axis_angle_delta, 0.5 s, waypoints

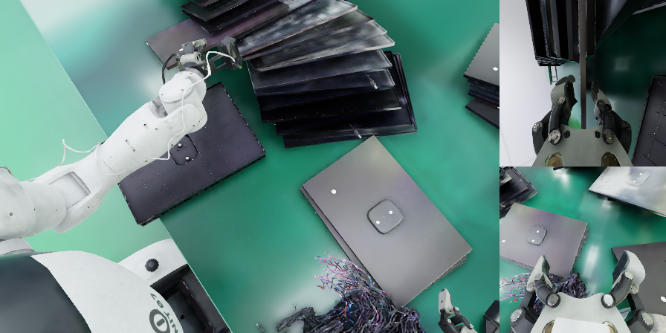R 564 -327 181, 79 24 -56, 30 -96 1, 120. L 465 518 128, 55 70 -46, -4 -52 -85, 28. Camera 251 -13 908, 17 24 -96, 81 -58 0

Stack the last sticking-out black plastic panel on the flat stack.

left position: 1.3 1.6 -0.9; rotation: -0.08 -0.95 -0.29 0.1; gripper: 2.7
